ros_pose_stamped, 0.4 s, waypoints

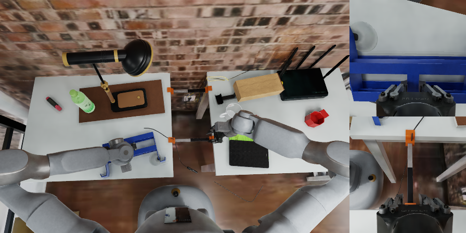R 405 -180 32, 2 37 -93, 100 -1 1, 36. L 374 233 31, 26 6 -96, -21 98 0, 24. Camera 168 5 1148, 31 -1 -95, -4 -100 0
right_pose: {position: {x: 0.4055, y: -0.1798, z: 0.0321}, orientation: {x: -0.696, y: -0.693, z: -0.140, w: 0.129}}
right_gripper: {position: 0.0361}
left_pose: {position: {x: 0.3745, y: 0.2327, z: 0.0306}, orientation: {x: -0.106, y: 0.985, z: 0.014, w: 0.132}}
left_gripper: {position: 0.0239}

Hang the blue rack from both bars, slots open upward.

right_pose: {position: {x: 0.4053, y: -0.1799, z: 0.0321}, orientation: {x: -0.696, y: -0.692, z: -0.140, w: 0.129}}
right_gripper: {position: 0.0365}
left_pose: {position: {x: 0.3730, y: 0.2334, z: 0.0592}, orientation: {x: -0.107, y: 0.986, z: 0.015, w: 0.131}}
left_gripper: {position: 0.0000}
